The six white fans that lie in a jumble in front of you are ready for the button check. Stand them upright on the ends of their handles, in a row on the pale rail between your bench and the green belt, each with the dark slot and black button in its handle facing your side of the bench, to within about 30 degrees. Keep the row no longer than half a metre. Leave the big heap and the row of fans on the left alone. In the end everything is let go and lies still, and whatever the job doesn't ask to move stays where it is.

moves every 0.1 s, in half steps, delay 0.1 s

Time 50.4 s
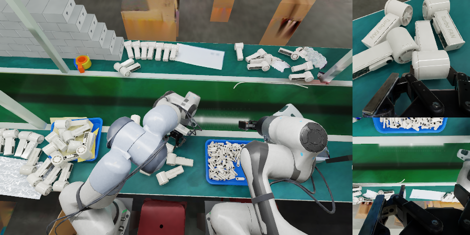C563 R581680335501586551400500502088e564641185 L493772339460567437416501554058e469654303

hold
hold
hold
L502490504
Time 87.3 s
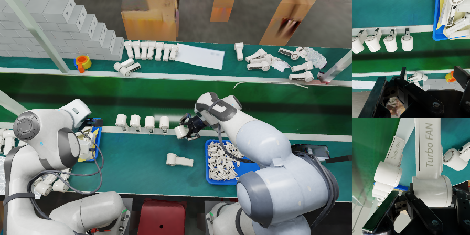C563 R508737348429569488534519408058e563616265 L411684340501589546400497506085e439641194

R483500585480526549490
R476498568489518539490
R473496560491516537490
R470492554491516535490
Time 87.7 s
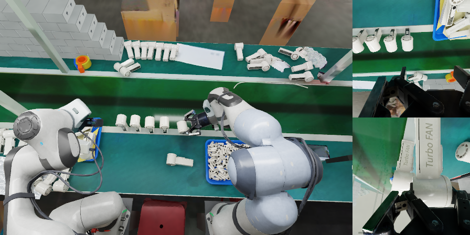C563 R510740356418556491519513403058e561619276 L411684340501589546400497506085e439641194

R470486552493518536490
R472486550493518536490
R474484546495518536490
R474484544495516536490
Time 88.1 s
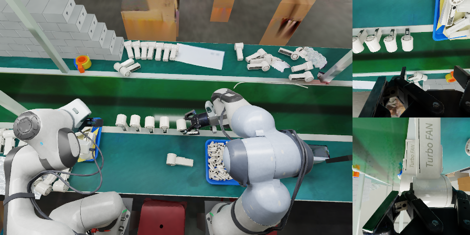C563 R508743360411546495509506401058e560623284 L411684340501589546400497506085e439641194

R477484542497516534490
R477484540497516532490
R477484540499516532490
R477478536502512526490
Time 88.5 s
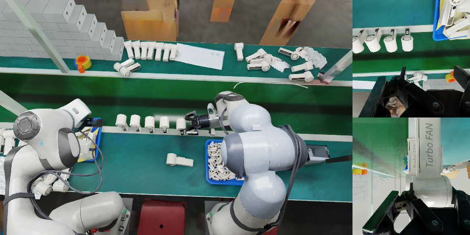C563 R508745362407536500499499400058e559626289 L411684340501589546400497506085e439641194

R477474534506508523490
R479470532509504517490
R477466532511504517490
R477466530511502515490
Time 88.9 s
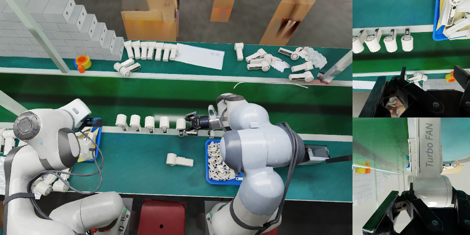C563 R508747362405532502496496400058e560628292 L411684340501589546400497506085e439641194

R480468528509502515490
R484476525507502513490
R491486517505502508490
R497496508
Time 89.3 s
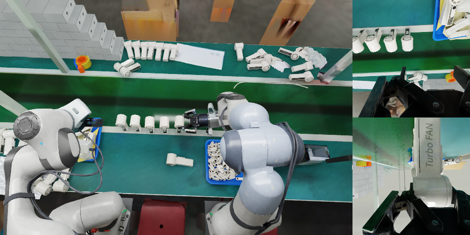C563 R505742366404527504496500400058e560628292 L411684340501589546400497506085e439641194

hold
hold
hold
hold
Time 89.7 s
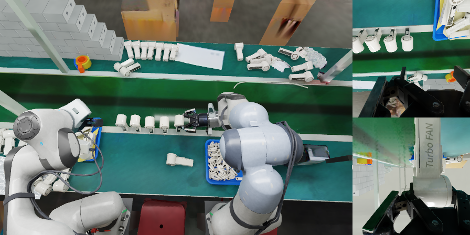C563 R505743366403525505495501400058e560629293 L411684340501589546400497506085e439641194

hold
R498512498498500498490 L490488499
R498526496 L480476498
R500532496 L460456495
R500536498498500496490 L444440494
R502530500 L442440495
R502520504 L434438495
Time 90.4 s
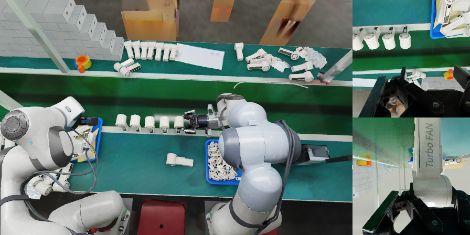C563 R505746365403526504496500400058e559630295 L408677339501588548400498506085e440641195

R502512504 L428438496
R500508504 L424436498496502502500
R500506504 L436452503
R500506502 L434452503
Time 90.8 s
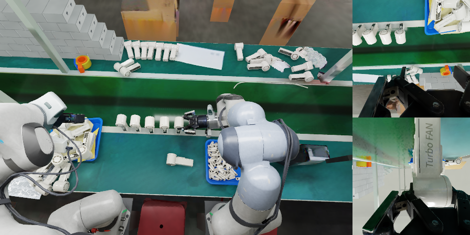C563 R505747366403526504496499400058e559631296 L400667337502587549400499507085e440639196

R502506502 L432450503494500504500
R502506502 L428446500494498504500
R502504500 L426442500494498504500
R500504500 L426442500494498504500
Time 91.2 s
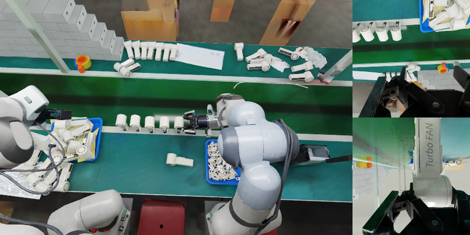C563 R505747366404527504495500400058e559631296 L393659337503587549400499508085e438636199

R500502500498500500517 L438458501494500504500
R500502500498500500517 L448472504494500504500
R510494499498500500527 L463490505494498504500
R520484500498500500524 L471502506494498504500
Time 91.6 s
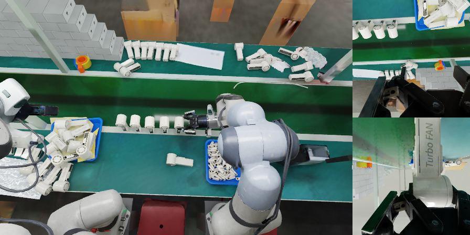C563 R505747366404527504495500400068e559631296 L386650336503587549400499508085e436632203

R536470499498500500511 L478508504494498504500
R549454494 L480508502496498504500
R561438487 L480508500496498504500
R568426479 L480508500496498504500
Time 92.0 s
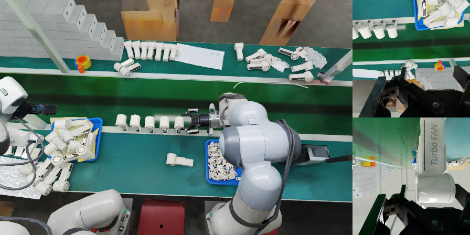C563 R508747368404527507493501400085e560631296 L386650336503587549400499508085e436631203

R562424473495494492500 L484506503
R555430466493494483500 L492504505
R540440457493496467500 L498500506
R528452448492496455500 L502498506
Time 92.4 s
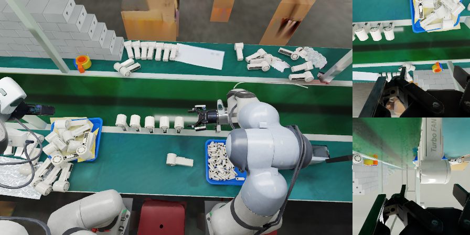C563 R518738370405530507493501400085e564626289 L383651336501588547400498507085e435631204

R513458439490498447500 L504498504
R501462432491498443500
R490468425493498443500
R484474420493498443500
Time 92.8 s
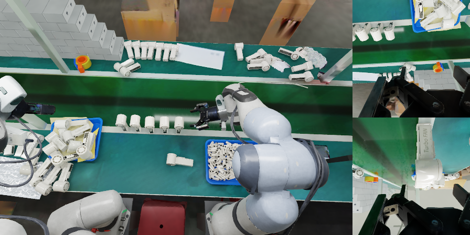C563 R520734366415553505493499400085e564619275 L383651337502588547400498508085e434630205

R479480418493500443500
R477484416495500443500
R473488416495500443500
R471492415497500444500
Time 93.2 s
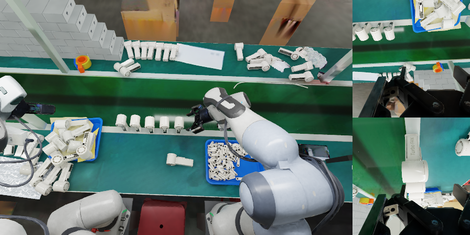C563 R515732358434575502493497400085e564615260 L383651337502588547400498508085e434630205

R469496417497502444500
R466498419497502444500
R466502423499502444500
R466506427499502444500
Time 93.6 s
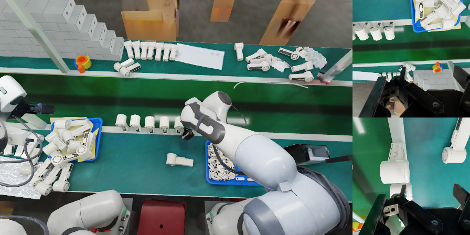C563 R509733349455589500493496400085e563614251 L383651337502588547400498507085e434630205

R467512431501502444500
R471516435501502444500
R473520442499502444500
R474524446497502444500
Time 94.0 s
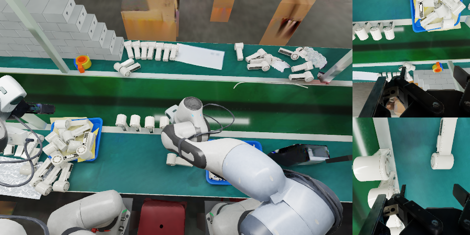C563 R500735339481598498491497400085e560614248 L383651337502588547400498507085e434630205

R475532458497502442500
R475542468495502441500
R474552476495502441500
R474558480495502441500
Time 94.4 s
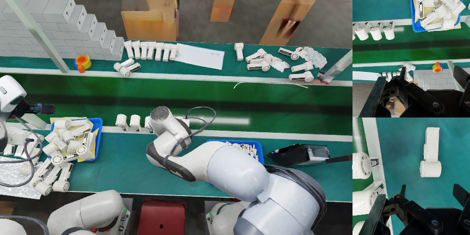C563 R495739327512599497490498400085e554615252 L383651337502588547400498507085e434630205

R477562488495502441500
R481562492497502442500
R488546505498502456500
R493542511499502458500
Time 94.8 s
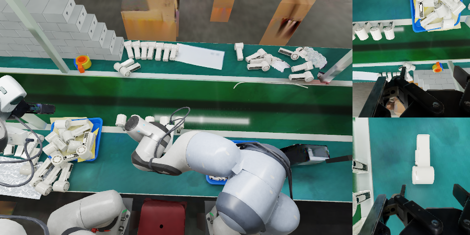C563 R490748321538592493489496401085e545619268 L383651337502588547400498507085e434630204

R499534516501502458500
R505528516505500458500
R503526516505500458500
R505522518507498460500
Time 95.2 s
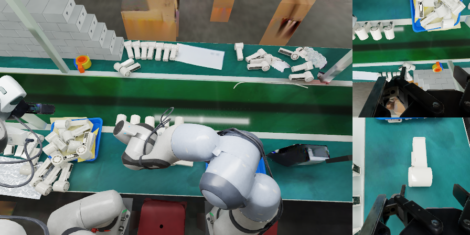C563 R488754319553584489488494401085e537626279 L383651337502588547400498507085e434630204

R506518523507498464500
R508516527509498467500
R510510529508498471500
R512508529508498471500
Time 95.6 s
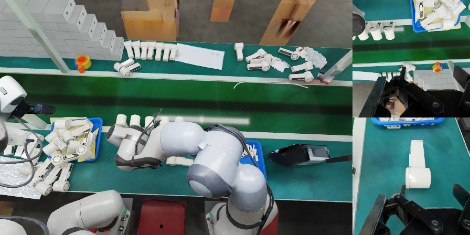C563 R487758318564576487487494401085e530633286 L383651337502588547400498507085e434630204

R512508529509498469500
R512504529510498473500
R510502529512498479500
R510498529513498485500
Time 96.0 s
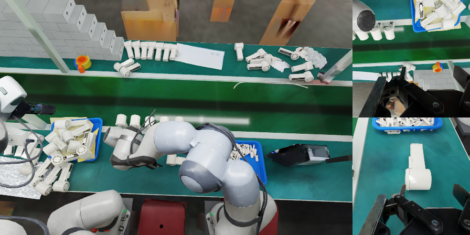C563 R487760318571569486487494401085e525639289 L383651336502588547400498507085e434630204

R514492529513496489500
R516486529513496489500
R516486529513496489500
R512488521511496491500
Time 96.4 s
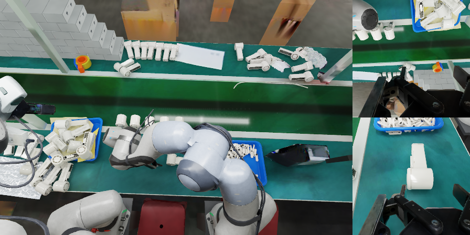C563 R488760319572568487487496401085e523641290 L383651337502588547400498507085e434630204

R507494513506498495500
R504498504
hold
hold
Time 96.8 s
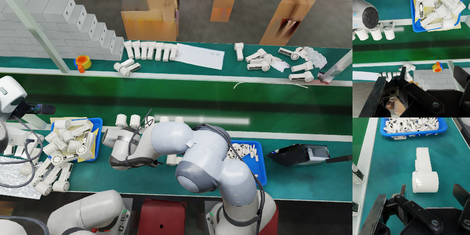C563 R489759321575566491488500401085e523641289 L383651337502588547400498507085e434630204

hold
R516522499
R532544497
R547566494
R555582490
R553578488
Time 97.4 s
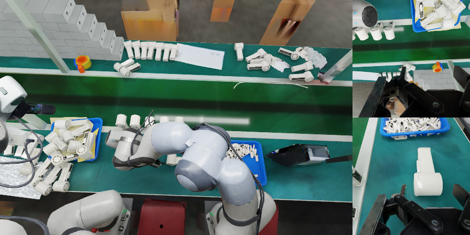C563 R492762322576565491488500401085e522641290 L383651337502588547400498507085e434630204

R547566490
R531542490500502506500
R519524493499502508500
R508512495499500508500
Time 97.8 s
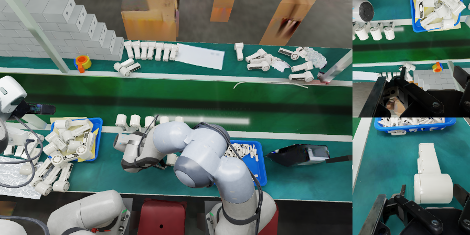C563 R499773321576564491488500401085e522644292 L383651337502588547400498507085e434630204

R504506496500500506500
R504504494500500506460
R504504494500500506460
R506504495500500506460
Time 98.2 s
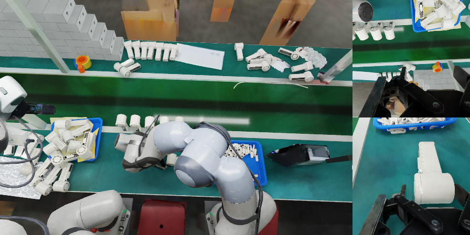C563 R499774321575565490487500401078e523644293 L383651337502588547400498507085e434630204

R506498495500500504460
R504494496500500502460
R504494496500500502460
R502494498500500500460
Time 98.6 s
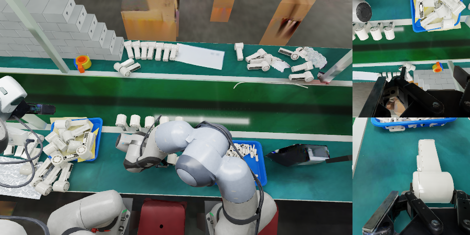C563 R499775320574566490487499401058e524643293 L383651337502588547400498507085e434630204

R500494500
R500494500
R498496502
R498496500
R498486500
R496476500
R498464504506506498490
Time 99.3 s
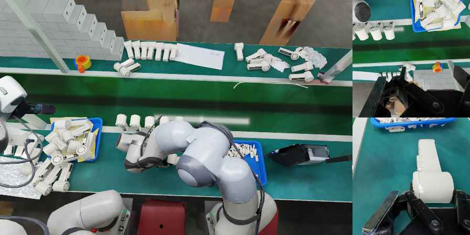C563 R499774320574567490487500401058e524642292 L383651337502588547400498507085e434630204

R502454504512512497490
R507444509522522498490
R511440511530530496490
R515436513536536497490
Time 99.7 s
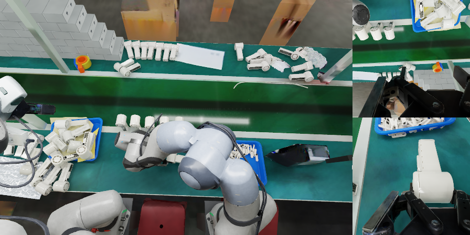C563 R499768323573568493482508402058e526639290 L383651337502588547400498507085e434630204

R517434515538540497490
R519430518538542499490
R521428518536544499490
R520426520536544499490
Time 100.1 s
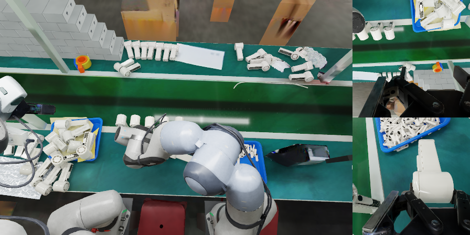C563 R501759328573569495466529411058e529634286 L383651337502588547400498507085e434630204

R520426522536544499490
R520426522536546501490
R522428522534546501490
R522428524534546501490
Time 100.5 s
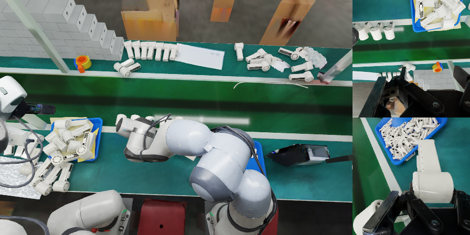C563 R504750333572569496452545425058e533629282 L383651337502588547400498507085e434630204

R524428528534546503490
R522430530534546503490
R522432532534546503490
R521434534534546503490
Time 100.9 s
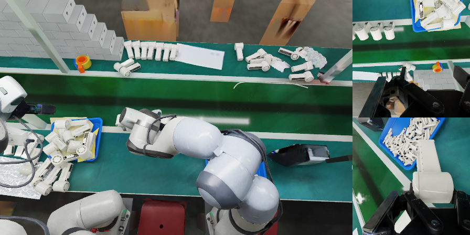C563 R509738340571571496437560450058e538625278 L383651337502588547400498507085e434630204

R519438536534546503490
R519442538534546503490
R519446540534546503490
R521452542534544503490
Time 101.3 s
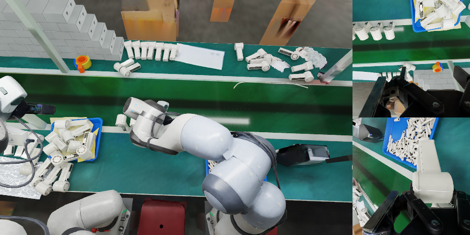C563 R514729346569572496429567478058e541623275 L383651337502588547400498507085e434630204

R521456544534544503490
R523462544534544503490
R523466544534544501490
R523474544534544501490
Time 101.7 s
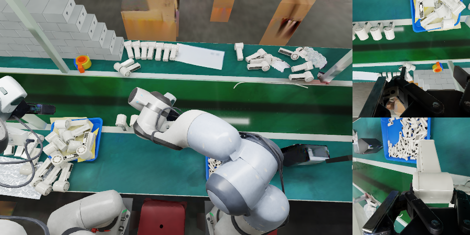C563 R518723352567574495426567507058e544621274 L383651337502588547400498507085e434630204

R523480544536544501490
R521490544536544501490
R521496544536542501490
R519506544538542501490
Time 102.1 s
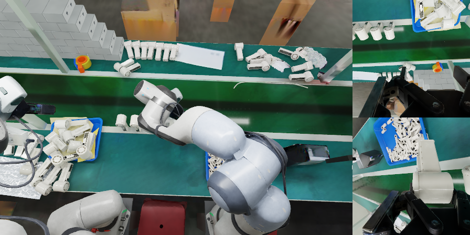C563 R523721357565576494431563536058e545621274 L383651337502588547400498507085e434630204

R519512544538542501490
R517520541538542501490
R517530539536542501490
R517540534536542499490
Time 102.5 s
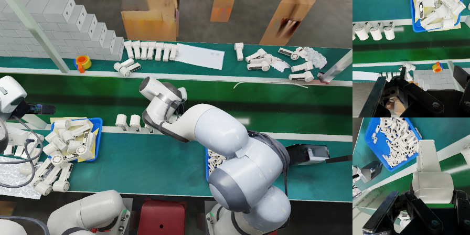C563 R526722361563578494441552562058e546621275 L383651337502588547400498507085e434630204

R518548532536542499490
R514556529536542499490
R512560529536542499490
R510564525534542499490
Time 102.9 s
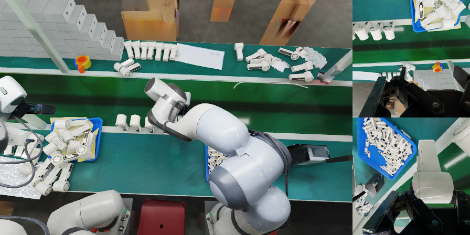C563 R529727363561579495457538582058e547621276 L383651337502588547400498507085e434630204

R510564523534542499490
R506548523524530498490
R504544520522528498490
R503540518522526500490
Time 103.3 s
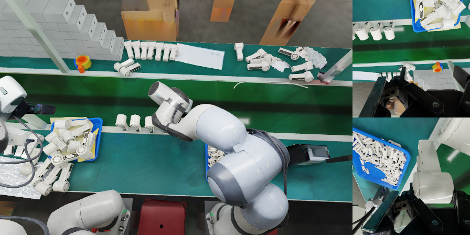C563 R531735364560580495475524594058e546622277 L383651337502588547400498507085e434630204

R501540518522526500490
R501538516520526500490
R501534516520524498490
R499532516518524497490
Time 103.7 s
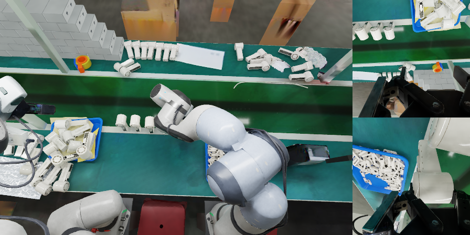C563 R532739364558581496488514598058e546622278 L383651337502588547400498507085e434630204

R499530516518522499490
R499528516518522499490
R499528514518522499490
R497522514512516497490
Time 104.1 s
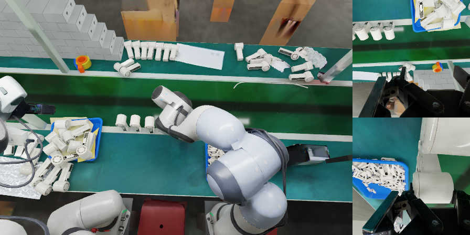C563 R532742363557582496500505600058e546623278 L383651337502588547400498507085e434630204

R497516514506508496490
R495512516
R495512518
R495512518
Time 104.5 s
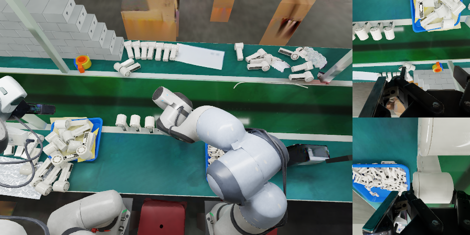C563 R533743363557582496504502600058e546623278 L383651337502588547400498507085e434630204

R495512518
R493510517
R493508517
R495504514
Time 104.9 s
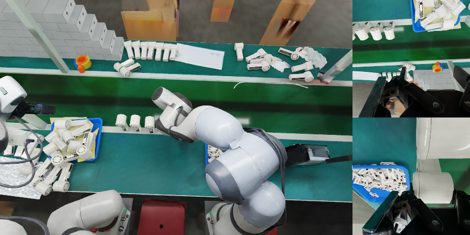C563 R533744363557582496505502600058e545623279 L383651337502588547400498507085e434630204

R497500510
R502496504
R502494500
R502494496
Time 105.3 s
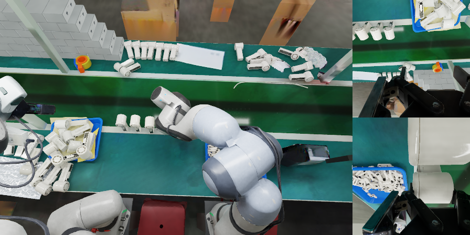C563 R531745366558581497505501600058e544625281 L383651337502588547400498507085e434630204

R502496494
R502496494
R502496494
R502496494
R502496494
R502496494
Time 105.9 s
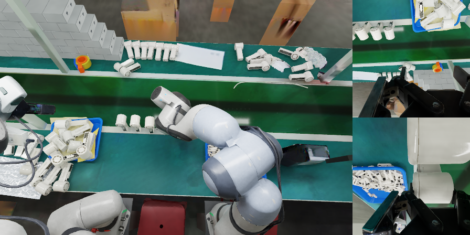C563 R532745366558581496505501600058e544625281 L383651337502588547400498507085e434630204

R500496496
R500496496
R500496496
R500496496
R500496496
R500498496
R500498496
hold
